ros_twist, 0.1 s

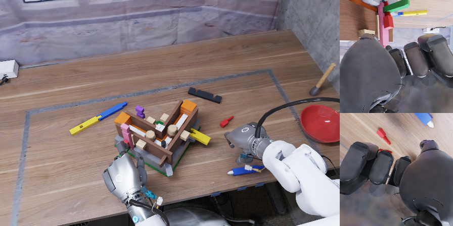R 361 -191 127, 5 -14 -99, -100 5 -5, 34, tips -33 -136 248, -32 -182 251, -8 -135 151, 11 -139 143, 32 -146 135. L 421 120 158, 77 -18 -61, 54 70 47, 25, tips -21 150 239, -20 182 240, 0 141 147, 18 144 139, 35 150 128. Camera 48 86 883, 55 -12 -83, -21 -98 0

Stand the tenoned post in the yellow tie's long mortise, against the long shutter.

right_twist: {linear: {x: -0.026, y: -0.024, z: -0.046}, angular: {x: 0.01, y: 0.06, z: -0.13}}
right_gripper: {position: 0.033}
right_thumb: {thumb_x: 0.000, thumb_y: 0.000, thumb_z: 0.000}
right_index: {index_x: 0.000, index_y: 0.000, index_z: 0.000}
right_middle: {middle_x: 0.000, middle_y: 0.000, middle_z: 0.000}
right_ring: {ring_x: 0.000, ring_y: 0.000, ring_z: 0.000}
right_little: {little_x: 0.000, little_y: 0.000, little_z: 0.000}
left_twist: {linear: {x: 0.000, y: 0.000, z: 0.000}, angular: {x: 0.00, y: 0.00, z: 0.00}}
left_gripper: {position: 0.025}
left_thumb: {thumb_x: 0.000, thumb_y: 0.000, thumb_z: 0.000}
left_index: {index_x: 0.000, index_y: 0.000, index_z: 0.000}
left_middle: {middle_x: 0.000, middle_y: 0.000, middle_z: 0.000}
left_ring: {ring_x: 0.000, ring_y: 0.000, ring_z: 0.000}
left_little: {little_x: 0.000, little_y: 0.000, little_z: 0.000}
